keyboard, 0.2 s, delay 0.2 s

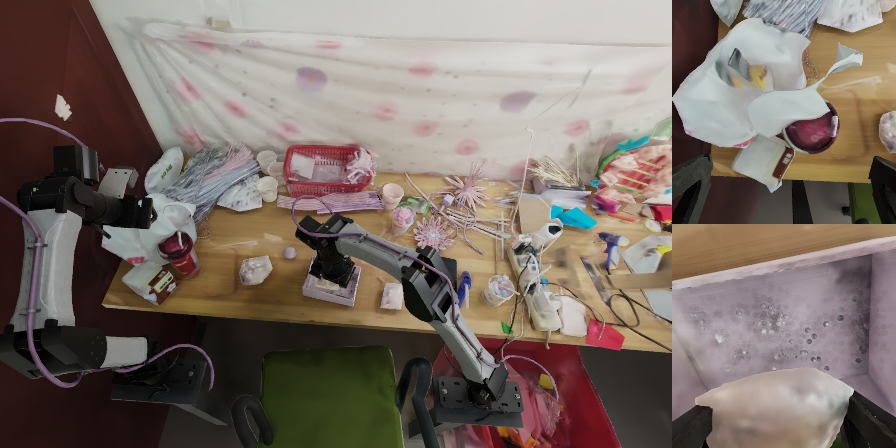R 15 934 451, 2 100 -2, 92 -3 -40, 57. L -448 684 489, 2 88 48, 100 0 -5, 90. Camera 997, 2 82 57, 100 -3 0

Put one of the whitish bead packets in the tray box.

R> a1 f3 s5 x41
